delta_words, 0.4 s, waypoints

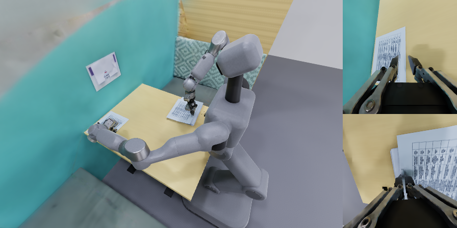R 185 942 903, 18 98 -10, -89 20 40, 9. L -431 912 734, -4 72 69, 77 46 -43, 28. Camera 991, 0 72 70, 100 0 0

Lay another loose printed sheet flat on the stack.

R right 13 down 1 near 2 tipaway 0 close 9 L left 15 down 11 near 3 tipaway 1 ccw 1 tipleft 1 open 1
